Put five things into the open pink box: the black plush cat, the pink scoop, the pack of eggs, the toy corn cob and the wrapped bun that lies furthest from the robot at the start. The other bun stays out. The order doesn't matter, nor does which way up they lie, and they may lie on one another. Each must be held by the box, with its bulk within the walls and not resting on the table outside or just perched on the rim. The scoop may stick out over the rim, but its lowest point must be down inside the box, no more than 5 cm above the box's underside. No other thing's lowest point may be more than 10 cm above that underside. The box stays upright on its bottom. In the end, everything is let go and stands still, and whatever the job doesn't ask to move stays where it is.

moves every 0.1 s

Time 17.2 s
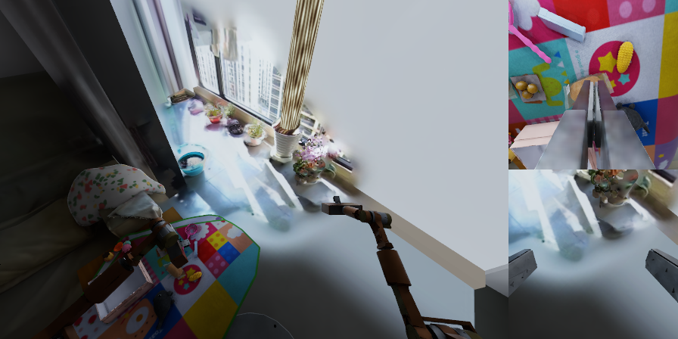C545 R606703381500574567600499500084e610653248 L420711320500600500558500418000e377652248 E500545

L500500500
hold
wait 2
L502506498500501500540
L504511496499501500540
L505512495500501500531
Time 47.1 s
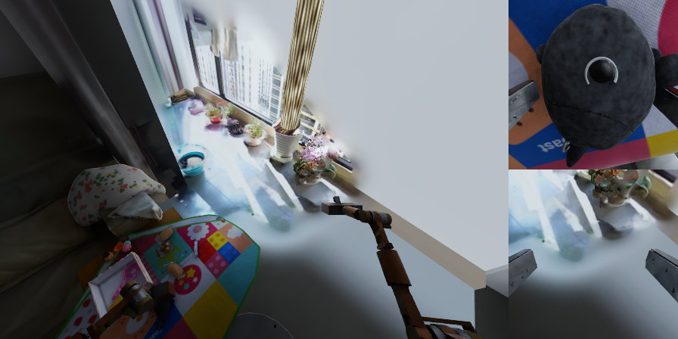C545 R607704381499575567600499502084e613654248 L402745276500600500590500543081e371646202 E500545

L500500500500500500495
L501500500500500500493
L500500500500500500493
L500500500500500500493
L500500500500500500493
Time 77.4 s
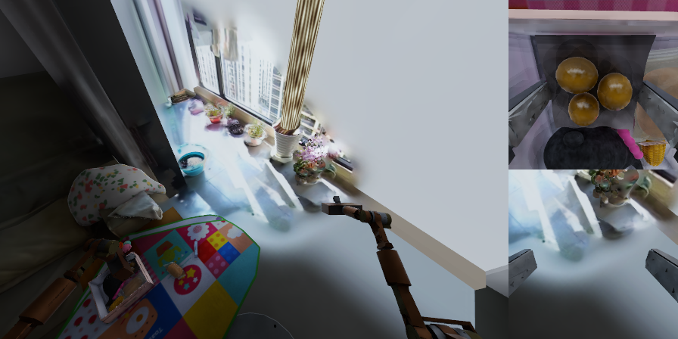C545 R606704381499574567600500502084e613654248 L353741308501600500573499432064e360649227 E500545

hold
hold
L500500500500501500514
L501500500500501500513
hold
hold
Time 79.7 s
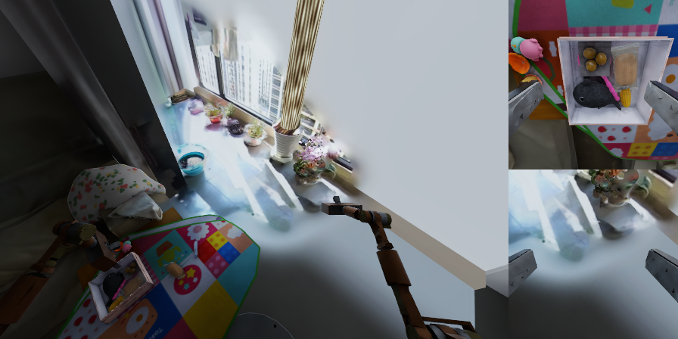C545 R606704381499574567600500502084e613654248 L353707309500600500572500431076e353646226 E500545

hold
hold
hold
hold
hold
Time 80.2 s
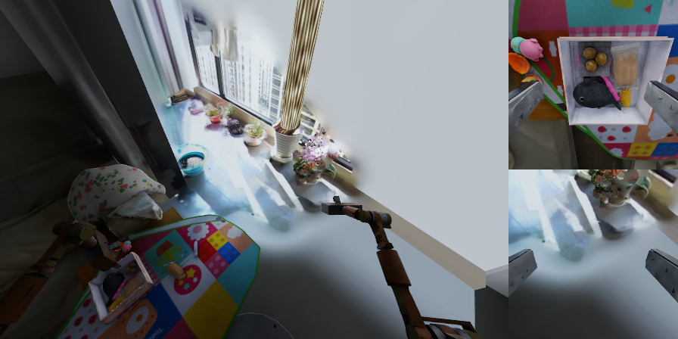C545 R606704381499574567600500502084e613654248 L353707309500600500572500431076e353646226 E500545

done
